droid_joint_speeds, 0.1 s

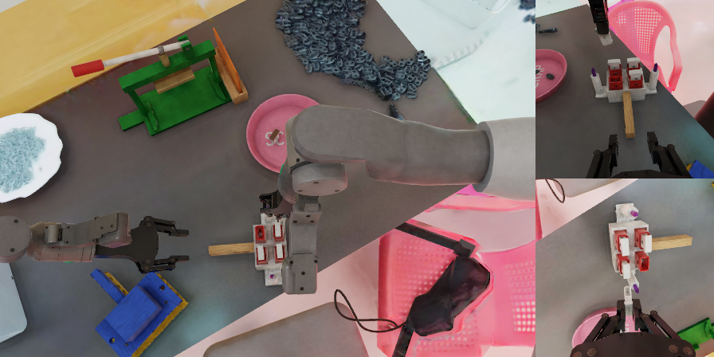R joints 83 47 -86 -114 -6 -7 80, 346 -97 139, 5 16 -99, 26 95 17, 9. L joints -81 53 110 -86 -58 -14 -60, 361 81 97, -23 -84 -50, -96 26 0, 36. Camera 168 -52 855, 32 -5 -95, -32 -95 -6

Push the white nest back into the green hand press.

[0.35, -0.34, -0.46, -0.02, -0.05, 0.32, -0.07, 1.00, 0.00, 0.01, 0.01, -0.01, 0.00, 0.01, 0.00, 0.50]
